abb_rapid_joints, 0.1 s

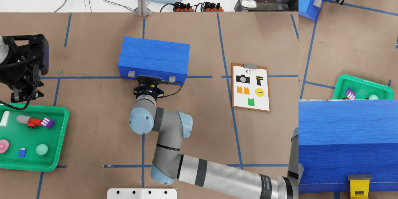R joints 20 -44 76 -76 59 84, 539 -29 37, 70 -10 -71, -14 -99 0, 0. L joints -49 -121 -133 -51 -122 27, 398 281 333, 0 0 -100, -98 -17 0, 30. Camera 186 -24 821, 35 0 -94, 0 -100 0
T_ROB_R: MoveAbsJ [19.9,-43.8,76.1,-75.5,58.6,84.3], vmax, fine, tool0;
T_ROB_R: g_MoveTo 0.5;
T_ROB_L: MoveAbsJ [-49.0,-120.8,-132.8,-50.9,-121.6,27.1], vmax, fine, tool0;
T_ROB_L: g_MoveTo 30.2;

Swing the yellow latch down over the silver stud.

T_ROB_R: MoveAbsJ [18.0,-43.7,71.3,-70.9,50.0,85.4], vmax, fine, tool0;
T_ROB_R: g_MoveTo 0.0;
T_ROB_L: g_MoveTo 30.0;
